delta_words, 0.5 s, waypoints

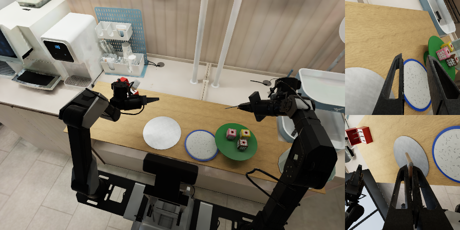R 289 597 467, -49 68 55, 42 73 -53, 2. L -78 661 563, 88 28 38, 46 -70 -55, 21. Camera 904, 0 82 58, 100 0 0

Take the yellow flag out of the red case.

R right 20 down 24 near 43 tipaway 5 ccw 16 tipright 27 close 2 L left 119 down 56 away 57 tipaway 7 ccw 2 tipleft 22 open 1
